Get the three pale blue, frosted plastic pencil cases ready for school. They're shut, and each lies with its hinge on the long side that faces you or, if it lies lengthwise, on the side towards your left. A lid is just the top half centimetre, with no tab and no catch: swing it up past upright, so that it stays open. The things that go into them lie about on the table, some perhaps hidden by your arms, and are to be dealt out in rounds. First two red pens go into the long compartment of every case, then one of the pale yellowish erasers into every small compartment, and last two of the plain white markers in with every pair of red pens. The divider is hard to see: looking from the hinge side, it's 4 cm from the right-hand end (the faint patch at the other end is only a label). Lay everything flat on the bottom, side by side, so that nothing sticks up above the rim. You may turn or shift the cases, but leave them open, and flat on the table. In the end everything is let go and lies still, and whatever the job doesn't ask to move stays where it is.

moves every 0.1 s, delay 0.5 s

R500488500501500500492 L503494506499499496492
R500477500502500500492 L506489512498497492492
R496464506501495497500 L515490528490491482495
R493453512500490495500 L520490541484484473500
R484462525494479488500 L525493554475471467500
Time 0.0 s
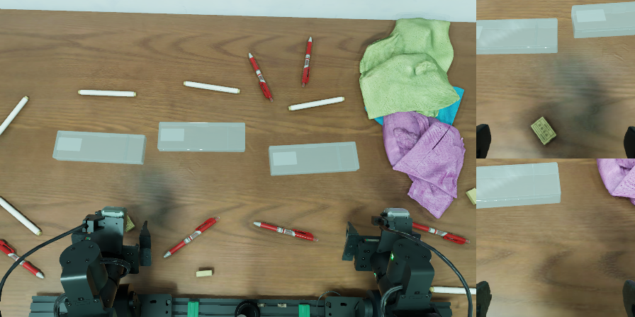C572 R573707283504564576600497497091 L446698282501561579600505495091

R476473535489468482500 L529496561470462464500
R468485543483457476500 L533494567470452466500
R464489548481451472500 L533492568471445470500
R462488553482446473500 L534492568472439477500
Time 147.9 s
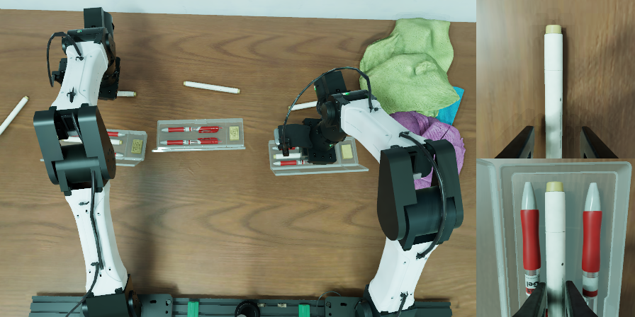C572 R543730328474597496494503600012 L421726369475596513505488599032

R505499513505501501490 L501510499
R504499515506501501490 L500506500
R501499514506500501490 L500502500
R499499512506499501490
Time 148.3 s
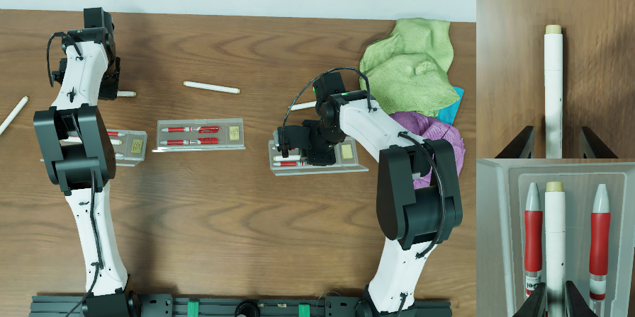C572 R543730327474597494494504600012 L421726369475596513505488599032

R500499508504499501490
R501499505
R502499504
R502500504
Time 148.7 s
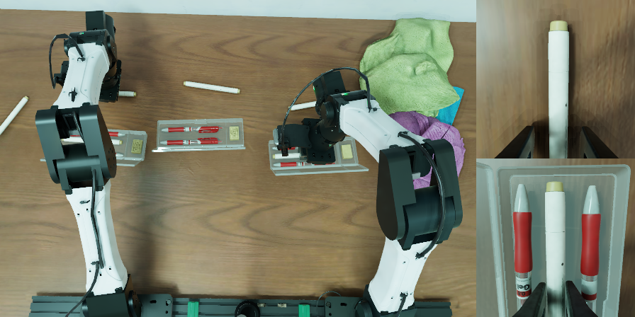C572 R542730329474596498494501600012 L421729368475596511505489599032

R502500504
R502500504
R502499504
R502499504
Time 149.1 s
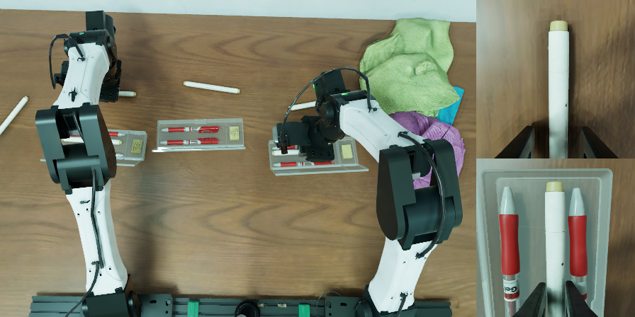C572 R542729330473596500494498600012 L421729368475596511505489599032

R502499503
R501499503
R501499503
R502499503
R502499503
R501499503
R502499503
R502499503
R502499503
R502499503
R502499503
R502499503
R502499502
R501499502
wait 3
R501499502501500500514 L501500501501500500469
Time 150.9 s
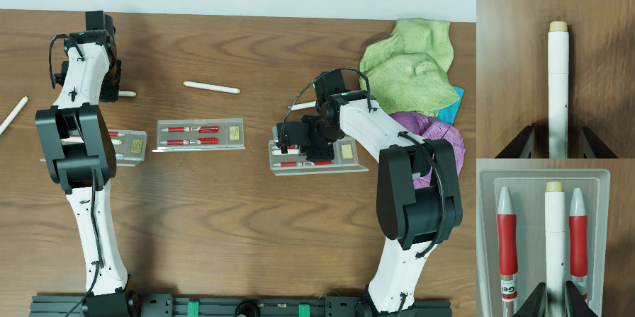C572 R542730331473596500494498600012 L421729368475596511505489599032

R501499502501500500506 L501500501501500500469
L501501499500500500489
L501500498499499499489
L501500498499499499489
L501500498
hold
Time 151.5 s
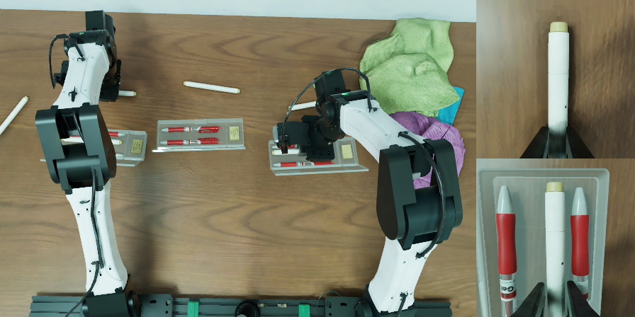C572 R542730331473596501493497600021 L421729369475596513505488599012

R500500500 L500479503503500500490
L500457508506500501490
R499483506503500500500 L499446498505500501490
R498466511506500501500 L498435492505500501490
R503447518507500501500 L495433476505501502490
R508432524509500501500 L491439463505502502490
R514439538509498501500 L488457445502502503490
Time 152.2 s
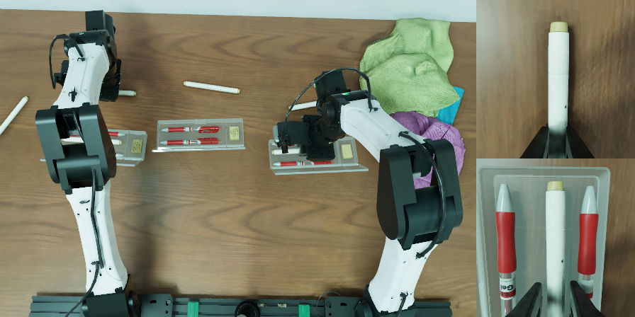C572 R542729331473596501493497600017 L421729368475596511505490599012

R518454545507496500500 L487472437501502503490
R521475555506494500500 L489482438499501503490
R524495558504492499500 L490485446499501503490
R522505552503491499500 L492491466501501503490
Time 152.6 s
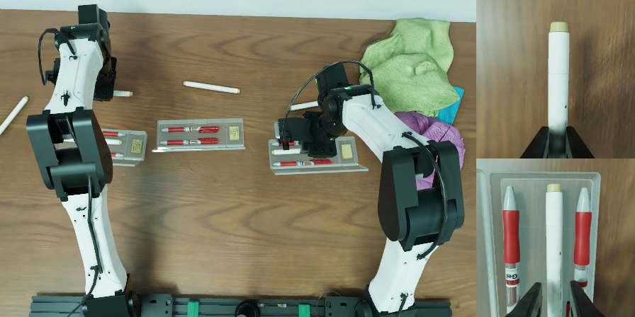C572 R543721333473596501494497600017 L420716360475596510505491599012

R519503547504491500500 L493498479502501503490
R511506534504492500500 L496506490500501503490
R505512524504494500500 L498510492498501502490
R501517506500496500500 L497504498
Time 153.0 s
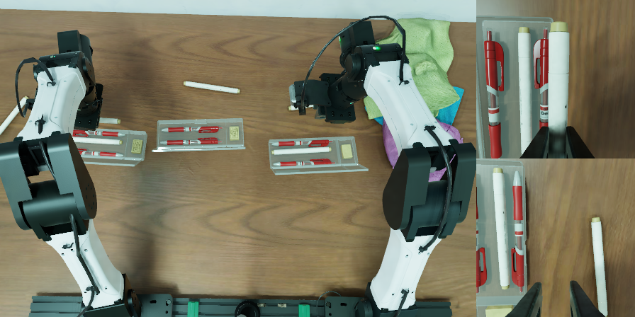C572 R551709351472596507491490599017 L416714339475597506505495600012

R499518496497497500500 L497503498
R499513494497499500500 L498502498499499501490
R499513493497499500500 L499502498
R496511494 L499501498
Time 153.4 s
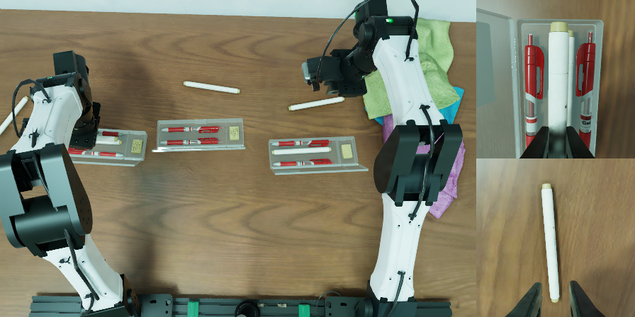C572 R557712364472596509485486598017 L416717334474596505506496600012

R493508495 L499500498
R493505495 L499499498
R495504496 L499499498
R496503496 L498498499
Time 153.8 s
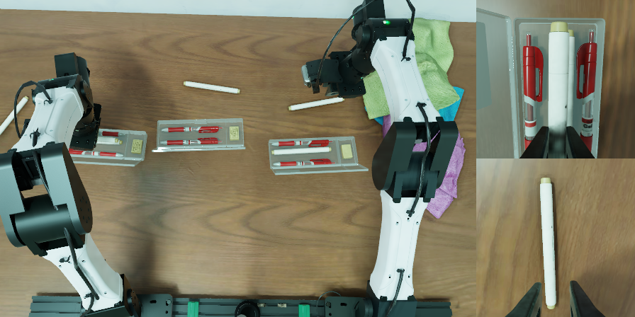C572 R557715364472596508483487598017 L416719334474597505506496600012

R496503496 L499498499
R496503496 L499498499
R496503496 L499498499
R496503496 L498498499
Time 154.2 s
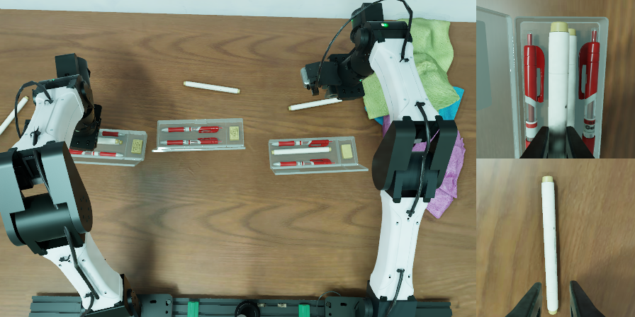C572 R557717364472596507483487598017 L416719333474597505506497600012

R496502496 L498498499
R496502496 L499498499
R496503496 L499498499
R496503496 L499498499
R496503496 L499498499
R496503496 L499498499
R496503496 L499498500
R496502496
R496501497
R496500498
R497499499
R498499499
R498499499
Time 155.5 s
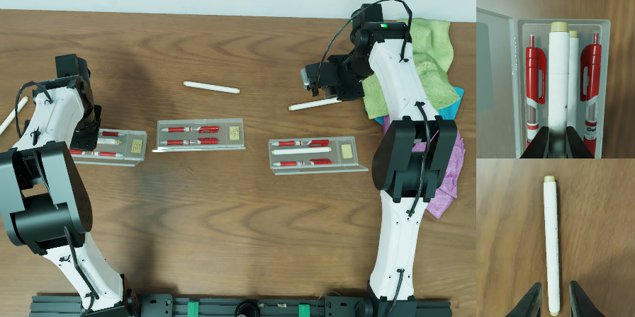C572 R557717363472596507482488598017 L415719333474596504506497600012

R498499499
R498499500
R498499500
R498499500
R498499500
R497503500499500500514 L504501501
R496507500499500500514 L508504502500502500490
R495517501499499500507 L508509501498502499490
R494526501499498500500 L508515500497502499490
R493534498498498500500 L506517500497501498490
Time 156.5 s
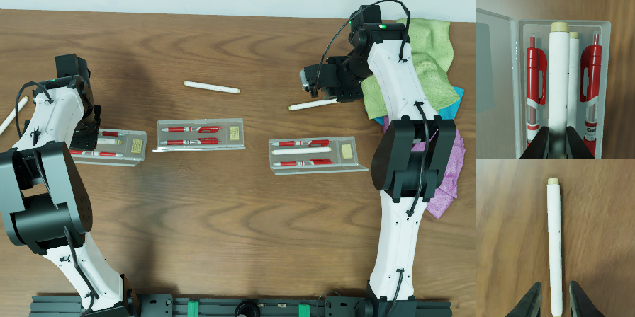C572 R556718363472596506482489598017 L415719333473596504506497600012

R493536496497498500500 L505519500497501498490
R495528495497498500500 L504517500497501498490
R496520496497499500500 L504515500497501498490
R498512497 L502514499498500498490
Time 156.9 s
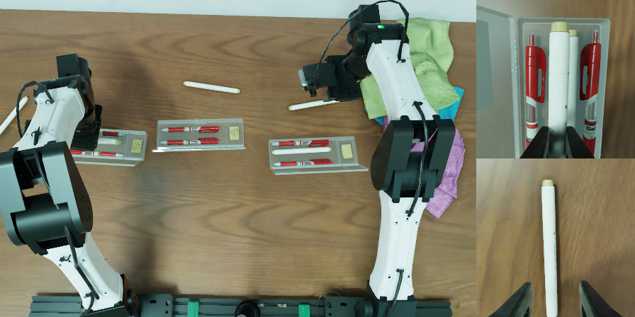C572 R555720364472596508482486597031 L416719333473596504506497600012

R498508498 L499512498498499499490
R498507498 L499510499
R498507498 L500510498
R498507498 L501509499
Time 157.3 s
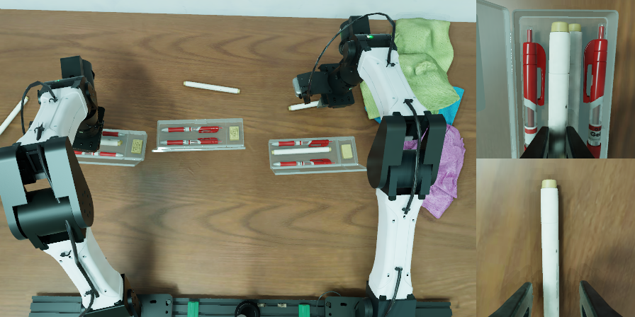C572 R554727364472596506480488597031 L416722333474597502506499600012

R498507498 L501508499
R498507498 L501508499
R498507498 L501508499
R498507498 L501508499
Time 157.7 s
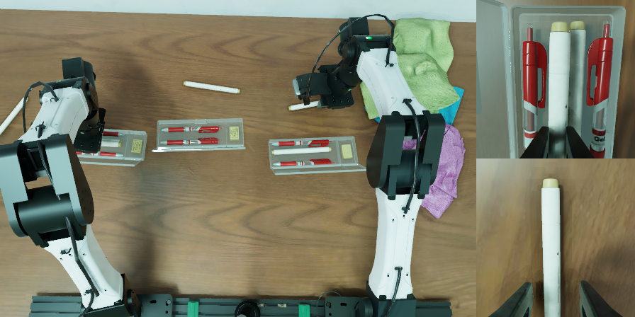C572 R554728364472596506480488597031 L416724333474597501506500600012

R498507498 L501508499
R498507498 L501506499
R498506498 L501504499
R499503499 L501502500
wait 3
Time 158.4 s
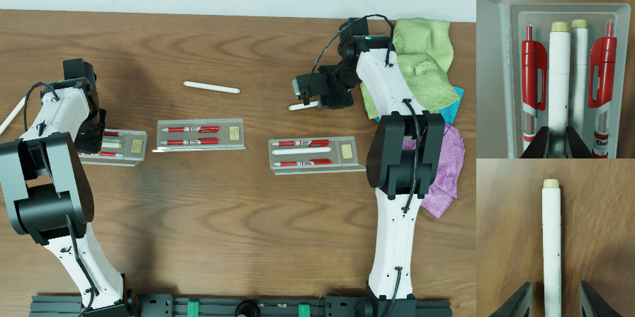C572 R554729364472596506480489597031 L416725333474597500506501600012

R500500500500500500469 L501501500500500499514
R500500500500500500469 L501501500500500499505
R500500500500500500489
R500500500500500500489
R500500500500500500489
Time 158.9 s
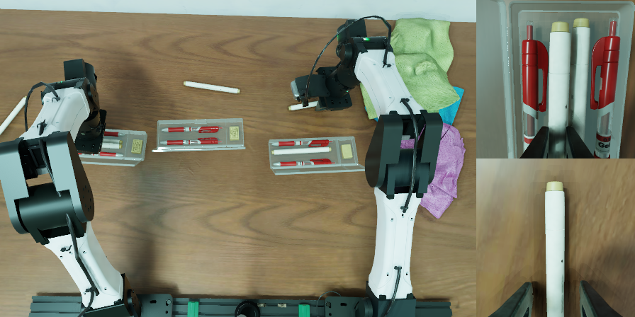C572 R553730363472596505480489597031 L416726333474597500506502600012

hold
hold
R500479505504500500490
R500459510507500500490
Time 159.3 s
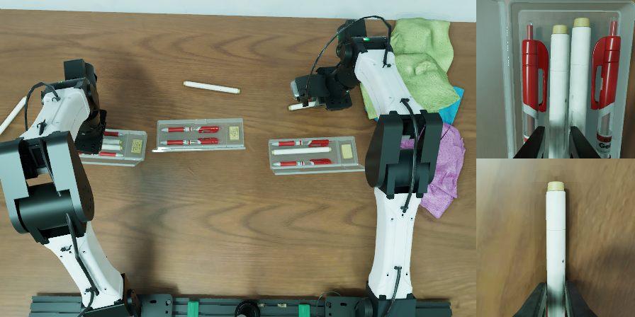C572 R553730363472596505480489597011 L416726333474597500506502600017

R498447500505501500490 L499483506503500500500
R496436492504503500490 L497466511507500501500
R491434477505506500490 L493448513507505501500
R487438465506508501490 L488433515507510500500
R483456447503510501490 L475439518504522498500
R482472437500511500490 L465455519501533496500
R484483438498511500490 L456473517499546496500
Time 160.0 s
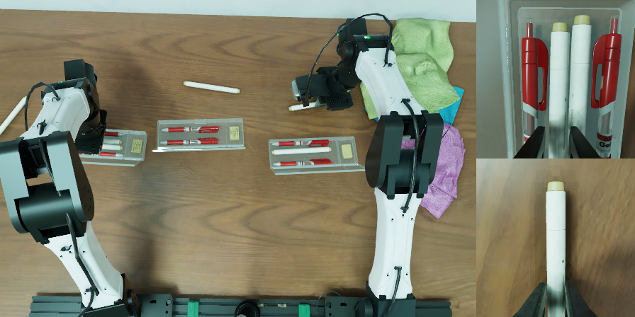C572 R553726361472596502480492598011 L417726332475597499506503600017

R486487447498511500490 L451486517498556496500
R492493467501509500490 L450495517497563498500
R496499481502507499490 L450496518498567499500
R501506492500506499490 L451493519501570502500
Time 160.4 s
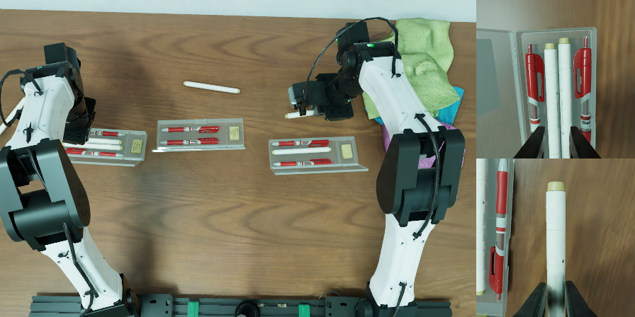C572 R547715344472596504485492599011 L410711335479598503518501598017

R503510495498504498490 L451491520503571504500
R503505500500503498490 L451491520505572506500
R503504501500503498490 L451492520506572508500
R503503500500502499490 L458493519507566509500
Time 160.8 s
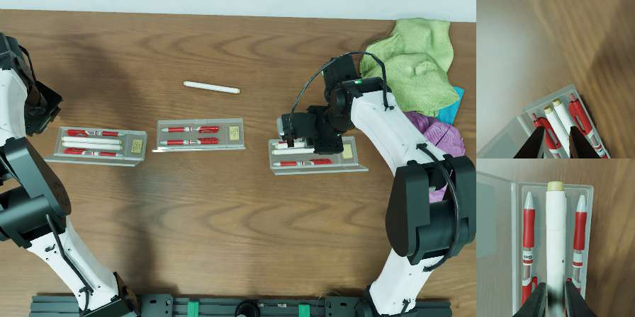C572 R542717329472596502491496600011 L392710340485598509563502578017

R503502500 L464493517507559510500
R503501500 L479503513506545507500
R503500500 L490513510505533504500
R503500500 L498511507504521502500
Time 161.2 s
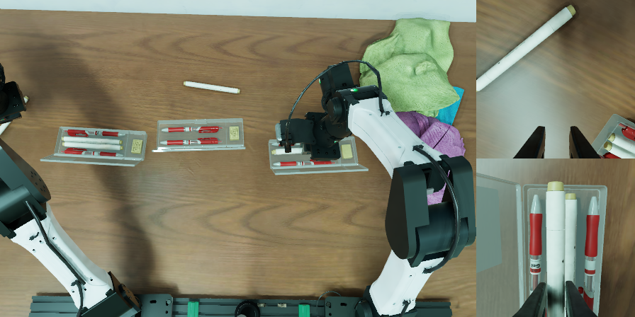C572 R542719328472596501493497600011 L373710344492598519597503525017

R503500500 L500504507504513502500
R503500500 L501500504503507501500
R502499501 L503500502502505500500
R502499501 L501500501501503500500
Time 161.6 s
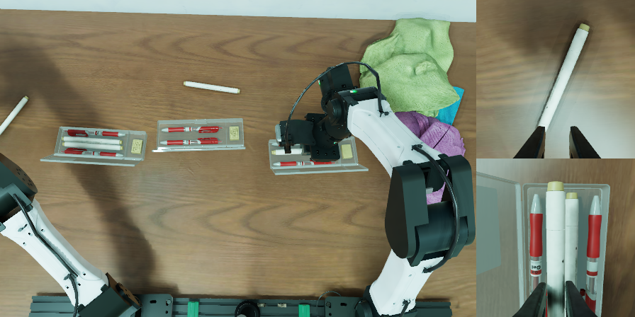C572 R542720328472596501493497600011 L364712347496597524598508483017

R503499501 L501501500500501499500
R503499501
R502499501
R502499501
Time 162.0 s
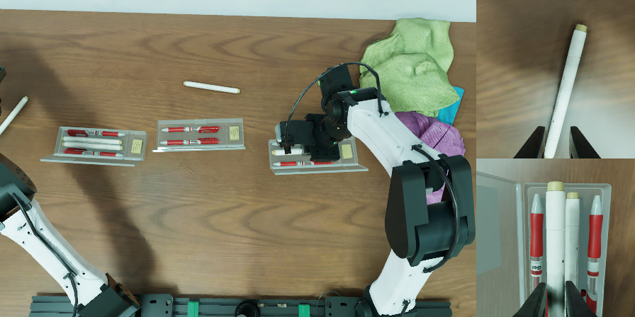C572 R542720327472596501493497600011 L363716348497596526595511472017

R503499501 L500498501
R503499501 L500497501
R503499501 L499496502
R502499501 L499495502
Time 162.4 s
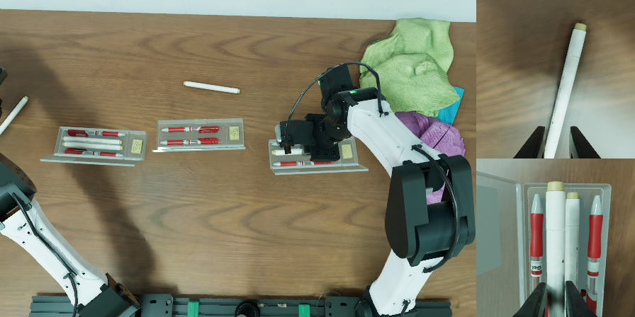C572 R542720327472596501493497600011 L363716348497596526595510471017

R502499501 L499495502
R503499501 L499495502
R503499501 L499495503
R502499501 L499495502
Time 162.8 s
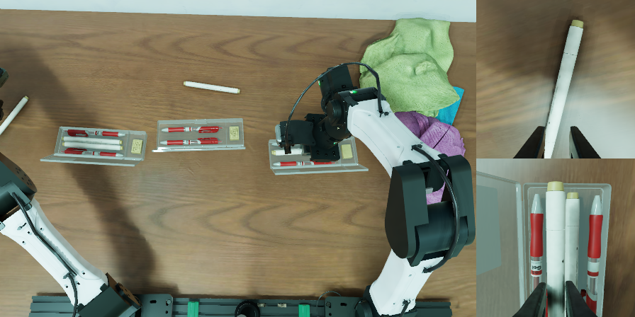C572 R542720327472596501493497600011 L363717348498597525595509471017

R502499501 L499495502
R503499501 L499495502
R503499501 L499495503
R502499501 L499495502
R502499501 L499495502
R503499501 L499495502
R502499501 L499495502
R502499501 L499495502
R503499501 L499495502
R503499501 L498495502
R502499501 L498495502
R502499501 L499497501
R503499501
R503499501
R502499501
R505501502 L504504503501501500518
R508504503500502499490 L507508506501502500518
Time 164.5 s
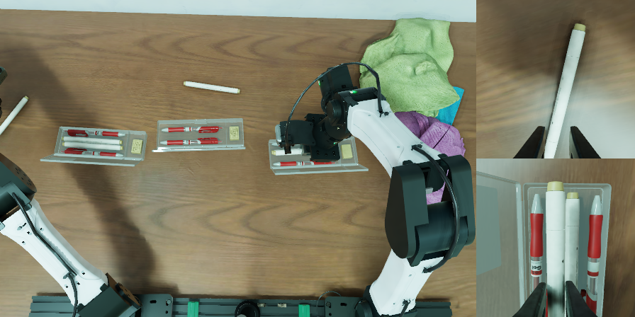C572 R542720327472596501493497600011 L363716348498596526595510471017

R509509503499502498490 L508519507500502500510
R508514502498502498490 L510526506
R507513503498502498490 L509530504
R507511503499502498490 L511534503497500498500
R507507503 L508531501497500498500
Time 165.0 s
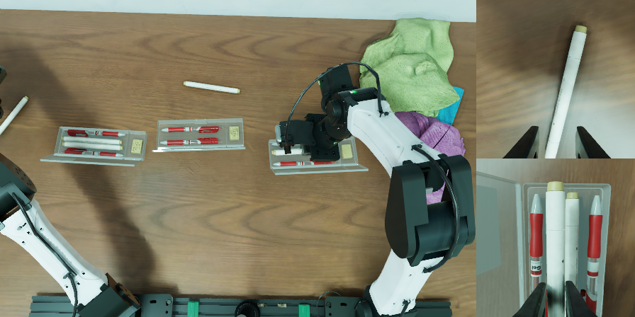C572 R542720328472596501493497600011 L362717349497596528595511471034

R507506503500501498490 L506527497497499497500
R505505500 L505520496497499498500
R502505499499500498490 L506514497497499498500
R502502500 L507512498497499498500
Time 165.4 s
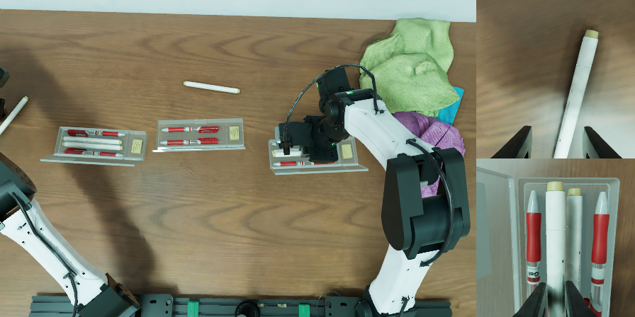C572 R542725328473596498493500600011 L361722351496595530595513471035

R503501501 L507512498497499498500
R504500502 L506511498
R504499502 L506510498
R504499502 L506510499
